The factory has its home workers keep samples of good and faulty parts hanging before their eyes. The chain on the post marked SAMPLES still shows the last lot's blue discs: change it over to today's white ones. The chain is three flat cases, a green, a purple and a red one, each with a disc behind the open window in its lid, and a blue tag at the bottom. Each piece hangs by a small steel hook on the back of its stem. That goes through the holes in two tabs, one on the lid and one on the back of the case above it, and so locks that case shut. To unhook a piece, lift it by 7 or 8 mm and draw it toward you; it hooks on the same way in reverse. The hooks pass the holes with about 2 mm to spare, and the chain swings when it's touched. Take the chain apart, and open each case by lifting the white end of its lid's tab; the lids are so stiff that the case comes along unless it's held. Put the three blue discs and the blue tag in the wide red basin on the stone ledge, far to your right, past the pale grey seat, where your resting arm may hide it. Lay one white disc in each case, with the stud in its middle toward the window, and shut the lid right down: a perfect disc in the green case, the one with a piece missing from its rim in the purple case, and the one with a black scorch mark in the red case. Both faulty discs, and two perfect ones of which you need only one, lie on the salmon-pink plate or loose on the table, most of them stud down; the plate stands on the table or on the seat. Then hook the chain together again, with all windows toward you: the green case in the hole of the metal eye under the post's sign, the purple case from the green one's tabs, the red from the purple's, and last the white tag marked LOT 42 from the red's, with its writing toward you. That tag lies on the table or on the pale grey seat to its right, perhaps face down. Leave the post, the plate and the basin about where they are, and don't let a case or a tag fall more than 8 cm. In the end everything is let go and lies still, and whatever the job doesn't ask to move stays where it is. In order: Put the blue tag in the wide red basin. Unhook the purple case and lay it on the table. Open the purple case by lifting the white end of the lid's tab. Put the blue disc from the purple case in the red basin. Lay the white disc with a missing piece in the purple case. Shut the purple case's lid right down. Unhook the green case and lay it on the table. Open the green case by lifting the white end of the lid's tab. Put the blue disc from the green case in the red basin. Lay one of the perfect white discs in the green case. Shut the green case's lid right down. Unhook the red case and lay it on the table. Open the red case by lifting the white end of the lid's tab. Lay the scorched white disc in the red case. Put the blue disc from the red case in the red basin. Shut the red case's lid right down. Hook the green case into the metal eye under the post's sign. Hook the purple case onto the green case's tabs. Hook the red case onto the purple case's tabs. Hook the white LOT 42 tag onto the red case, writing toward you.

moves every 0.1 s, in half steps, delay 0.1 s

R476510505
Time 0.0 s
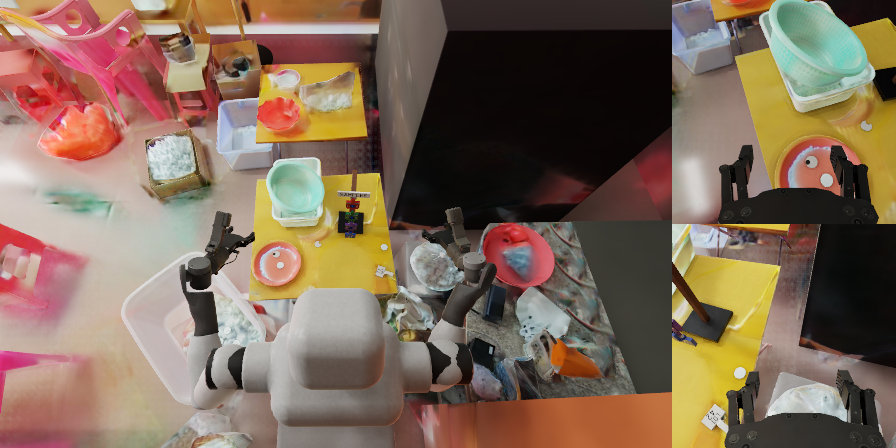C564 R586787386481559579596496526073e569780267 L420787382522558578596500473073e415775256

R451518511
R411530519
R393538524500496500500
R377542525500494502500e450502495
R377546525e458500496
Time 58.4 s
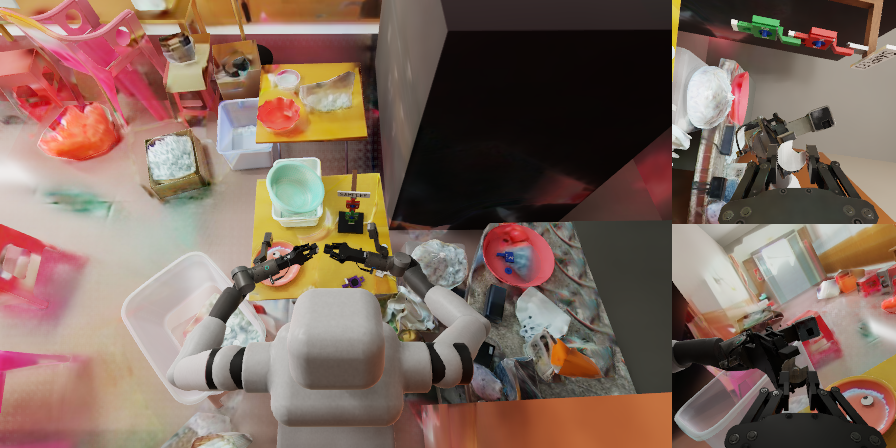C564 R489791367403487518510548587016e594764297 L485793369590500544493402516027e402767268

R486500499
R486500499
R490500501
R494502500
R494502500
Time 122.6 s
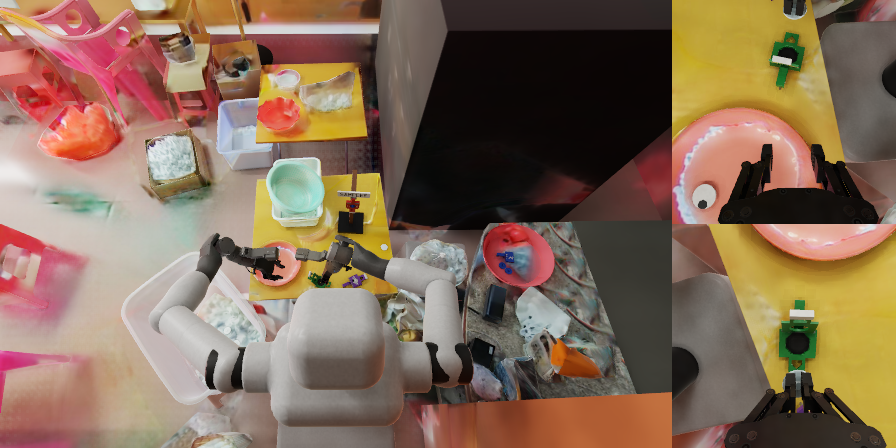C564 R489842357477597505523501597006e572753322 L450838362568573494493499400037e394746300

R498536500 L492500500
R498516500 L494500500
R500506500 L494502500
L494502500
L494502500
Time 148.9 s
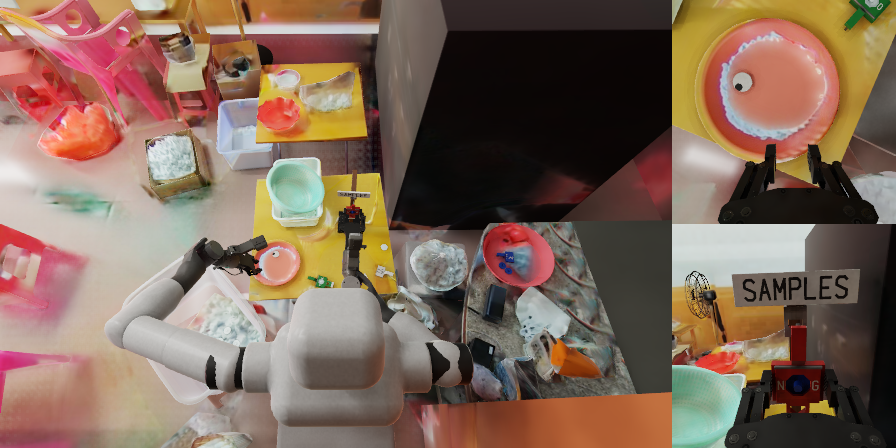C564 R515780398504483598600501496048e572779280 L428830365540590519544500410030e379727288

R492506470500498498490
R485514481497486490490
R479522485497474482504
R473532489497464474500
R463540492494458470490
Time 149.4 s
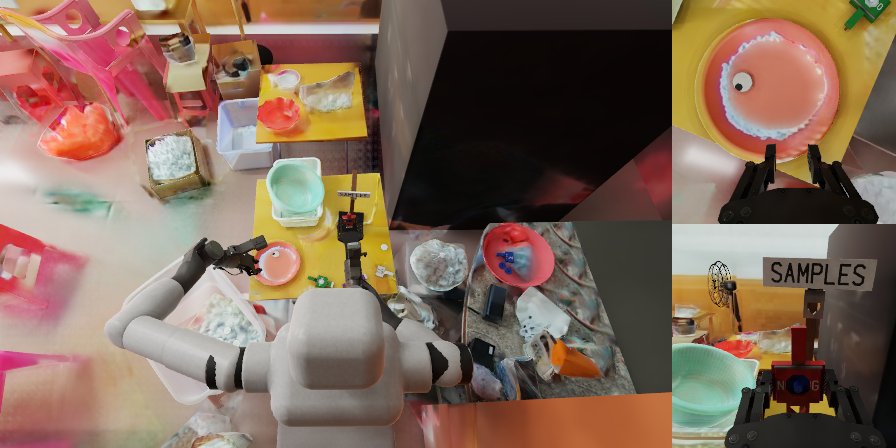C564 R511784392489485598599491510048e579777277 L428830365540590519544500410030e379727288

R464538494496456468490e553478513
R462538494496454468504e545476518
R470542496496456468500
R476542497496456468490
R478548493492458466490
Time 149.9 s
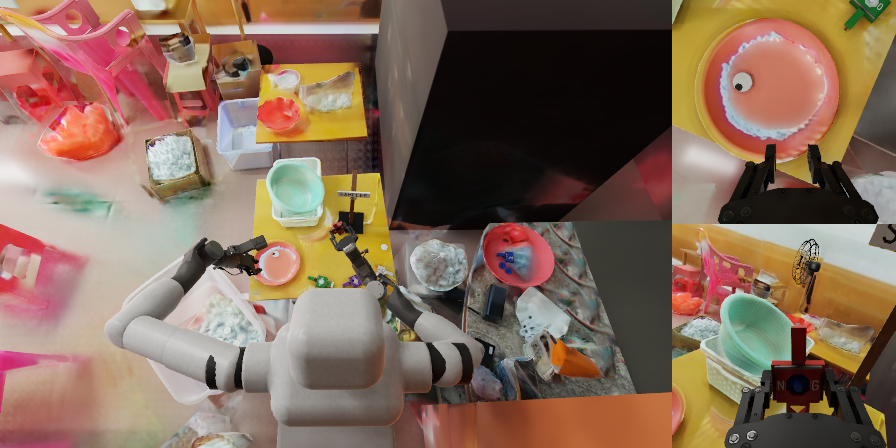C564 R500796389447499585580466550048e592771282 L428830365540590519544500410030e379727288

R482548493492460464504
R488552493488464463500
R494556492486468459490
R497554490484468459490
R499556490484468459504
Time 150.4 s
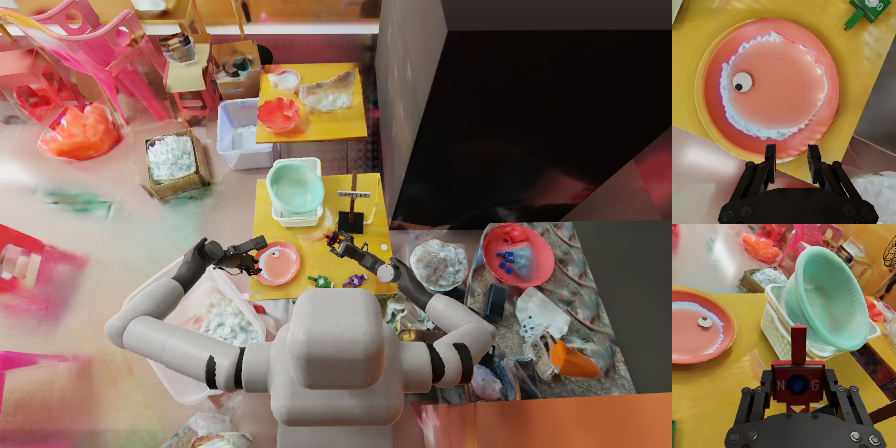C564 R496813384426535557538453580048e598762294 L428830365540590519544500410030e379727288

R508556492486468459500e491480549
R510554491484468459490e481482551
R516552495482472459490
R520548497480478457504
R528546496475486455500
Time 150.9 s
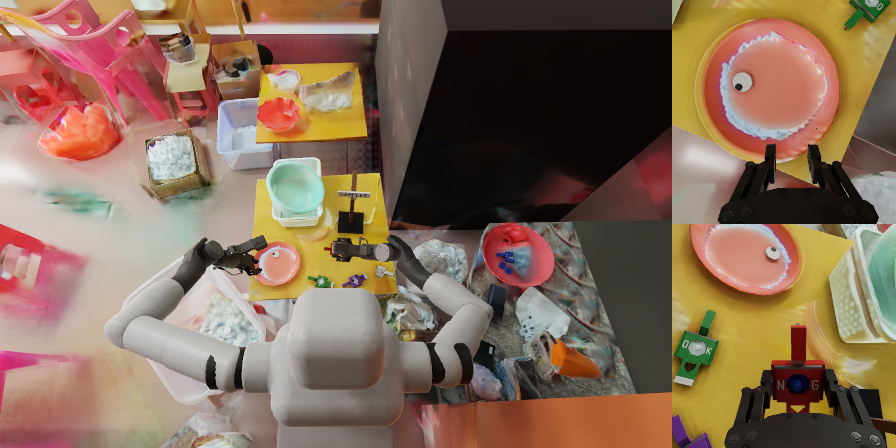C564 R499827381433568530501460592048e595757305 L428830365540590519544500410030e379727288

R532542496475490455490
R538542498475492453490
R542542498473492451504
R538538500475494455500
R534534502478496459490
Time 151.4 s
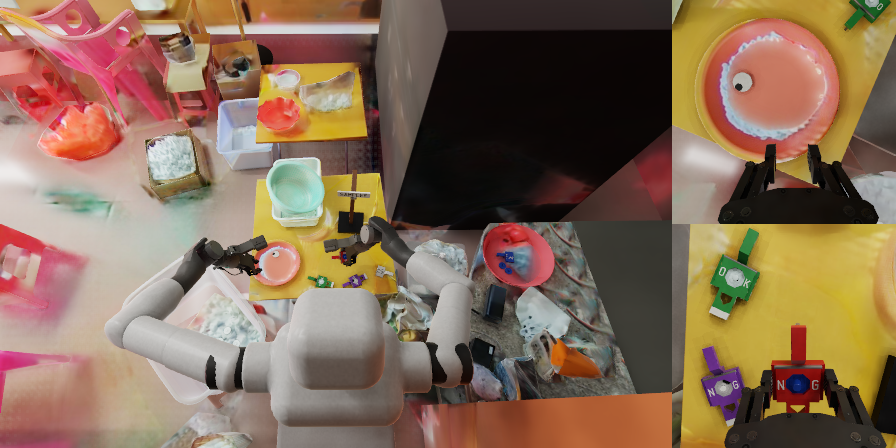C564 R510841378470595502480491598048e580751320 L428830365540590519544500410030e379727288

R526540503484496473490
R518544505493498486504
R514550501498500494500
R504550498498500498490
R500540496
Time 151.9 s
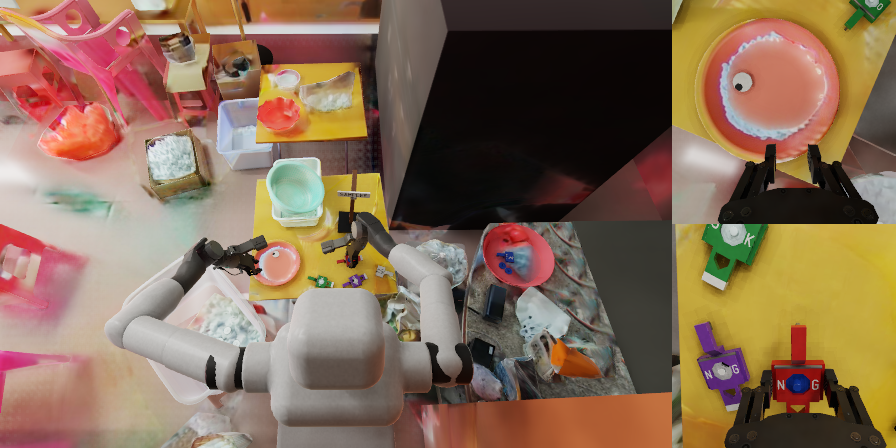C564 R514852378483598495477501597048e567750325 L428830365540590519544500410030e379727288

R500530498500502500504
R500518500
R500512500500500500490
R498506502
R498502500500500500504
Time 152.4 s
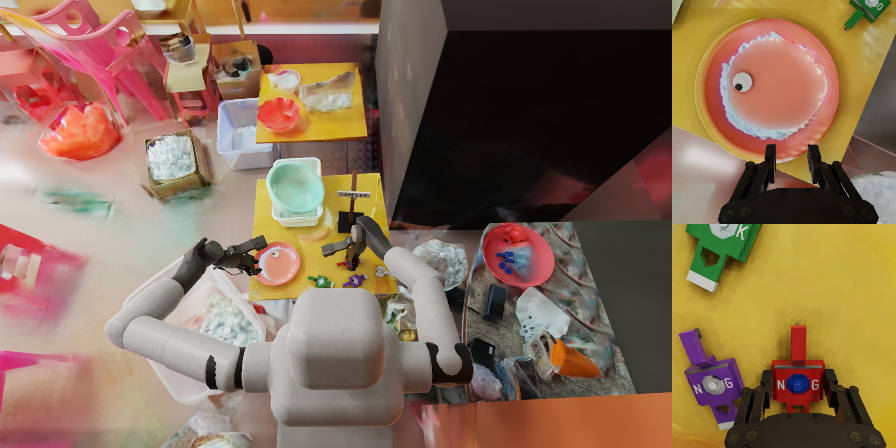C564 R514857378483598495478501597048e562752324 L428830365540590519544500410030e380727288

hold
R498500498500500500490
R498500498500500500514 L522504505502504496500
R498500500500500500514 L546506507504506494500
R500500500500500500510 L583510509503508488500
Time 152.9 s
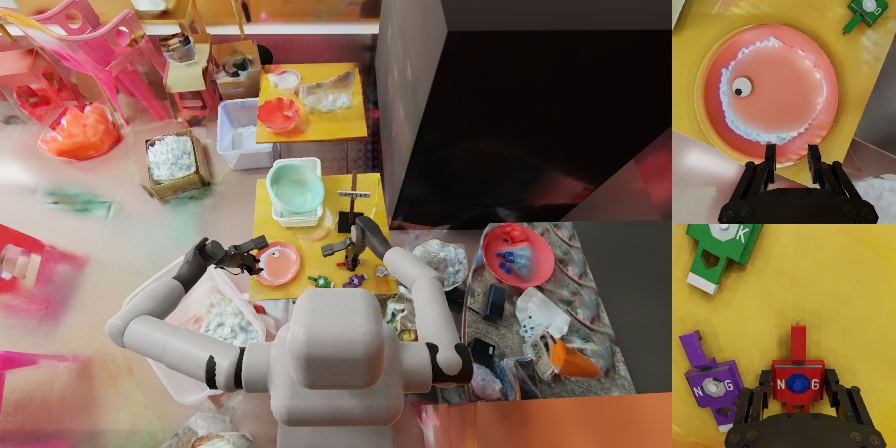C564 R514857378483598495478501597054e562752324 L431830366542589520542500409030e380728289

L607512512505510484500
R500484500 L619518513507514482500
R500466500 L617522514507514482500
R500464504 L617528514505512482500
R498468504 L619532513505510482500e554566529
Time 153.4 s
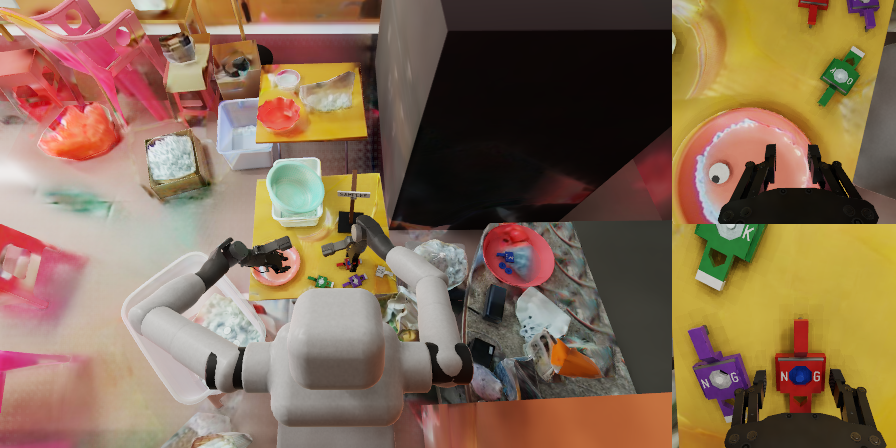C564 R514853378484599495478501597060e566751324 L461834370558579519531500405030e389739298

R504478504500500504500 L615538514505508482500e561570525
R508484506498500506500 L615544510505508480500
R525490509497500512500 L601542510503508482500
R537492512499500516500 L589540509503508486500
R555496515497504518500 L565534508503504490500
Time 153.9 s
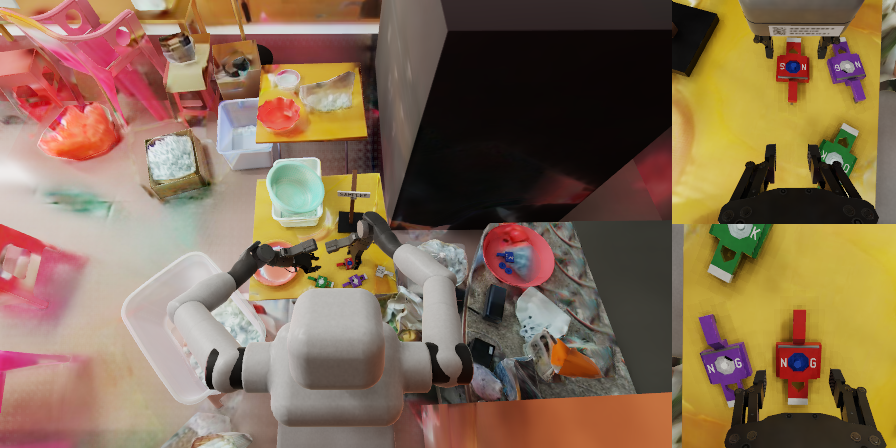C564 R519849379476597494477501597060e572750324 L489843374572567518524500403030e405752305

R551498511497502520500 L550528503502504492500
R541498512497502514500 L534530502
R531500508498502508500 L530530502
R510498503 L522530501
L518528501
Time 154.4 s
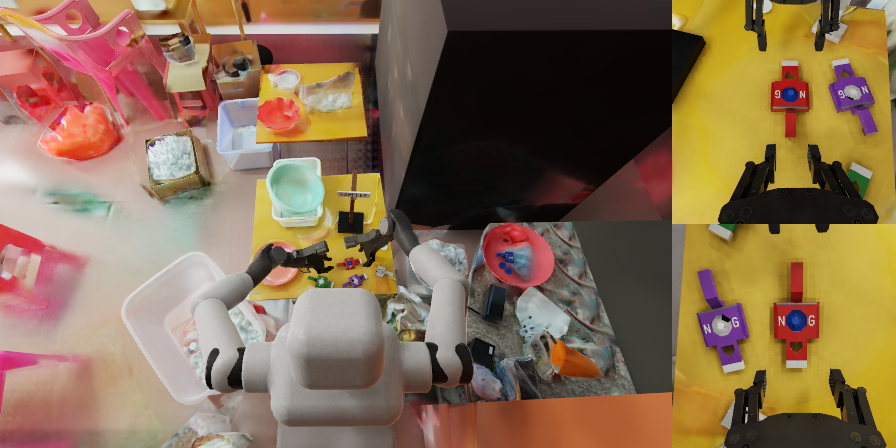C564 R527849381466594492477500597060e578750322 L498848376575564517522500403030e415758308

L508518500
R496498502 L504508496
R496498502 L500504498
L500504498
L500504498
L500502496
L500502496
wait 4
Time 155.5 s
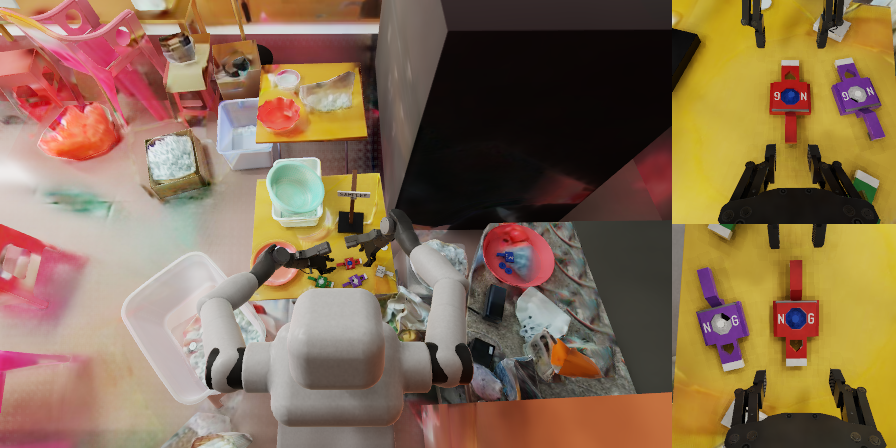C564 R527849381465593492478500597060e578750322 L499851376575564517522500403030e419759309

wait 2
R494512498 L512512503500502498500
R490522497500502498500 L522520507
R492524492 L524518505
R498522494 L518514505
R500520496 L516510505
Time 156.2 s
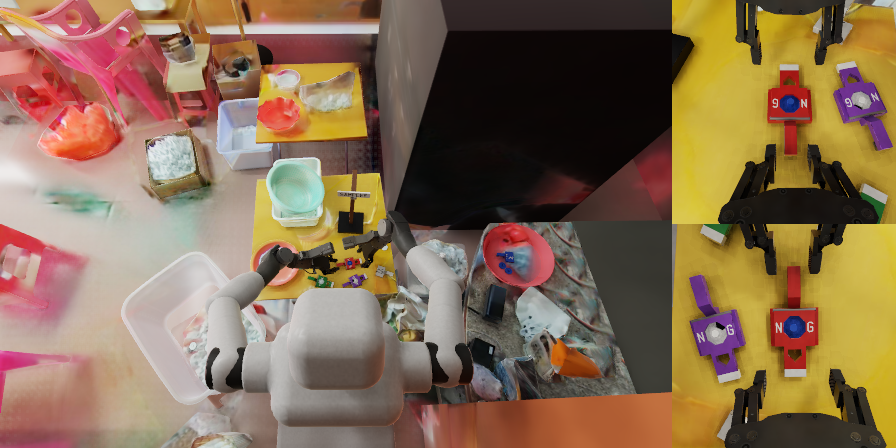C564 R525852381465594493479500598060e575751322 L503854377575564516521500402030e424761310

R500516496 L516508503500502498500
R502510496 L508504502
R504510498 L506504506
R502514498 L510504505
R502516496 L514502505
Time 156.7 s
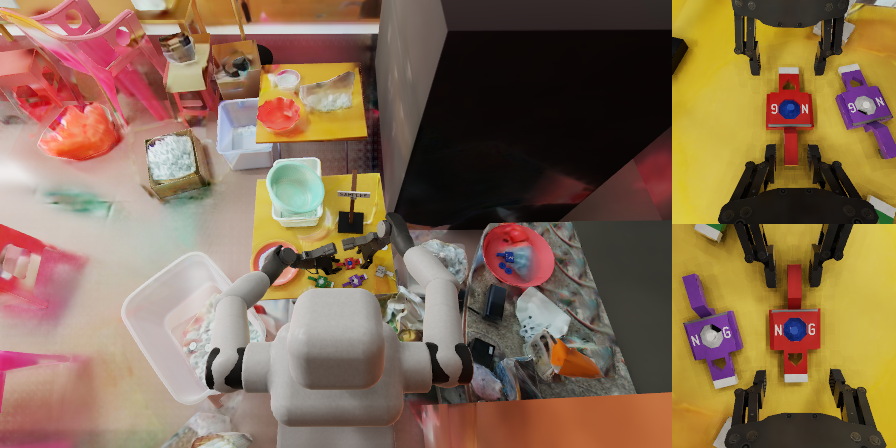C564 R525855381465594493479500598060e572752322 L506856377576563516520500402030e429762311

R504512496 L510500505
R504508498 L506500504
R502504498 L502498504
R502502498 L500498502500500500470
R502502498 L500498502500500500470
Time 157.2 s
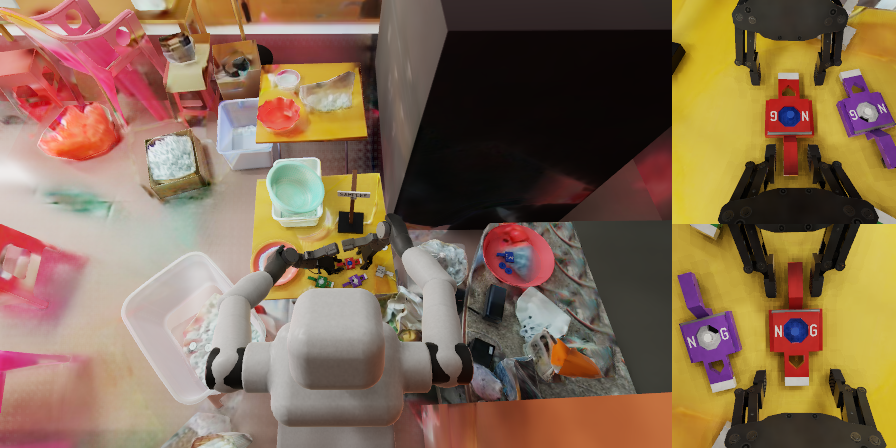C564 R525856381465594493479500598060e571752322 L507857377576563516520500402024e432762312

R502504498 L500498504500500500483
R504504498 L500498504500500500489
R504502498 L502498504502498500489
R504502498 L502498502502498500489
R504502498500500498460 L500500500
